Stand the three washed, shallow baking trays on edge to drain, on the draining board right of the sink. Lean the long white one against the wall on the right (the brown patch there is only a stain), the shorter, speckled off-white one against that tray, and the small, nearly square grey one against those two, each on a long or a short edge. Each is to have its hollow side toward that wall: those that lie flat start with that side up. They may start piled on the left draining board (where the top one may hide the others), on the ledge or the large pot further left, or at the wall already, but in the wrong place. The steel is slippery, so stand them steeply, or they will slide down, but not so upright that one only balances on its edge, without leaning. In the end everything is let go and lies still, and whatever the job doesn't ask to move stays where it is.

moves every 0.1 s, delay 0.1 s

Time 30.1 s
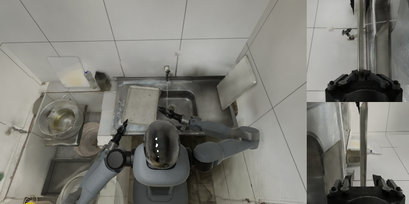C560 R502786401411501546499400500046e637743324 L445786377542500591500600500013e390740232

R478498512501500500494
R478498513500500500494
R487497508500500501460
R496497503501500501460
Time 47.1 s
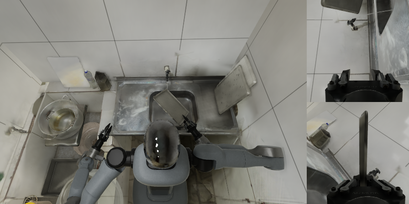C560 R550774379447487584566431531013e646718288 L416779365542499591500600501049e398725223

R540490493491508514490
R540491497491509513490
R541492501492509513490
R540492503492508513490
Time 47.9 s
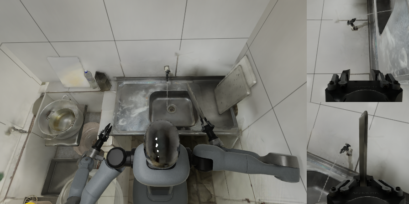C560 R583773380471498596591470527013e642699274 L416779365542499591500600501049e398725223

R544492513493509513490
R546487514494510513490e486490474
R542491513493508512490
R543491513493508512490
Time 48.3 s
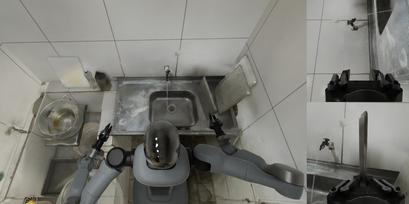C560 R600773385483509598598493518013e637695260 L416779365542499591500600501049e398725223

R543493513493508512490
R543492513493508511490e489503476
R541493512493507510490e490508476
R541490512496507510490
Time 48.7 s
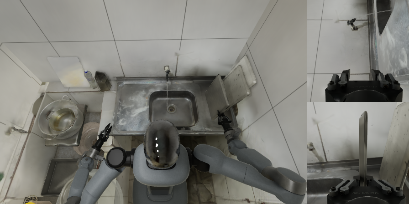C560 R617774390491521597599513506013e633693255 L416779365542499591500600501049e398725223

R534496508498504505490
R528501505499503502490
R523506503
R519507503
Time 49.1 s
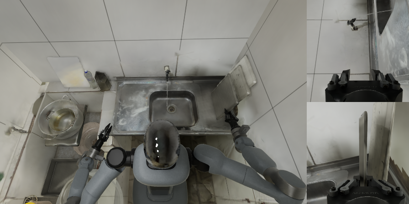C560 R630775392495526596598521499013e633694253 L416779365542499591500600501049e398725223

R512504502
R505499502
R500495502
R499495502
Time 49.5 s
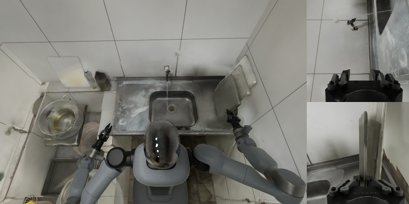C560 R634778393495526596598521499013e634696254 L416779365542499591500600501049e398725223

R500495502
R500497501
R499497501
hold
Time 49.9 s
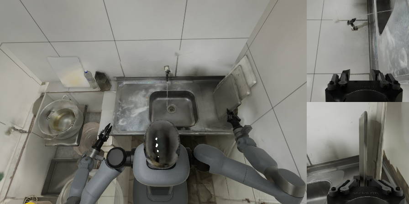C560 R634777393495525597598521499013e634696254 L416779365542499591500600501049e398725223

hold
hold
hold
R501503500
R500506500
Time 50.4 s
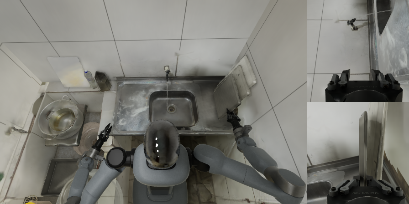C560 R634776393496525597598521499013e634696254 L416779365542499591500600501049e398725223

R500508500
R500509499
R501510499
R500510499
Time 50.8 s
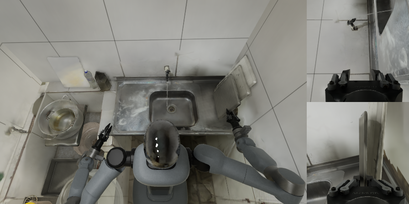C560 R634778393496524597598521499013e635697255 L416779365542499591500600501049e398725223

R500510500e503509500
R500510500e503510499
R501508500
R501510499
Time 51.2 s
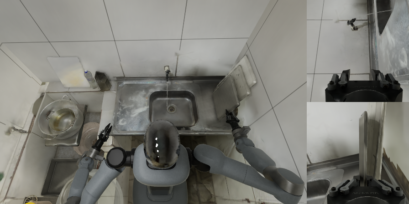C560 R634781393496524597598521499013e636699256 L416779365542499591500600501049e398725223

R500512498
R500500500500500500490
R500500500
hold
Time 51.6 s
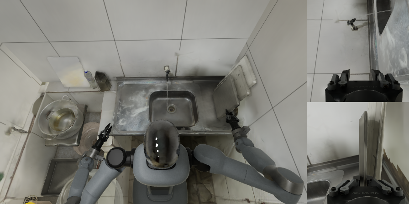C560 R634781394496523597598521500013e636700256 L416779365542499591500600501049e398725223

hold
hold
R500502500500500500537
R500502500500500500537
R500502499500500500530
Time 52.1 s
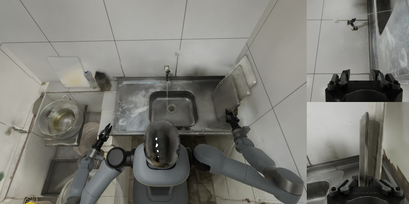C560 R634780394496522597598521500028e636700256 L416779365542499591500600501049e398725223

R500502499500500500511
R500502499
hold
hold
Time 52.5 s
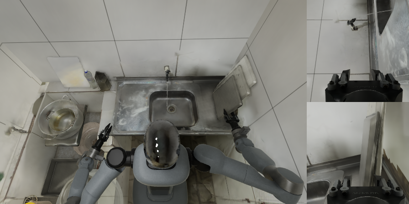C560 R634781394496522597598521499048e636700256 L416779365542499591500600501049e398725223

hold
R499500483
R499500466
R501502457
R499502457
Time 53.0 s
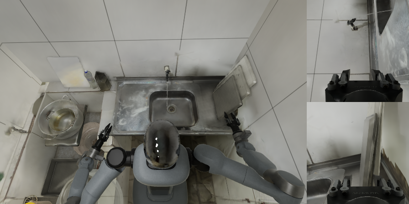C560 R634781383495522597598521500048e632697251 L416779365542499591500600501049e398725223

R499502474e485497479
R500502491e492504486
R500497501
hold
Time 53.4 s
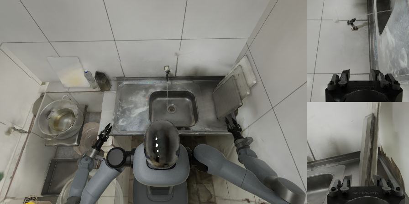C560 R634781377495522597598521500048e629695246 L416779365542499591500600501049e398725223

hold
hold
hold
hold
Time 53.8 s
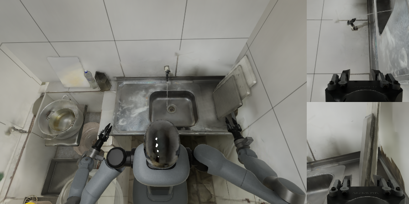C560 R634781377496522597598521500048e629695246 L416779365542499591500600501049e398725223

hold
hold
hold
hold
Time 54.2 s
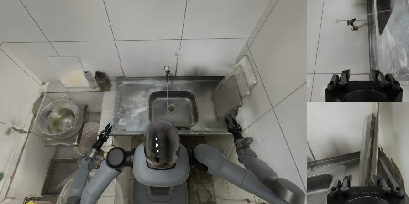C560 R634781377496522597598521500048e629695246 L416779365542499591500600501049e398725223

hold
hold
hold
hold
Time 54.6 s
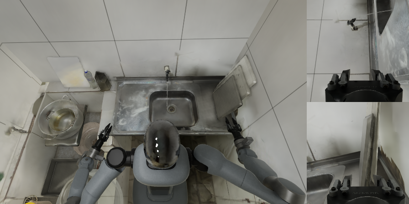C560 R634781377496522597598521500048e629695246 L416779365542499591500600501049e398725223

done
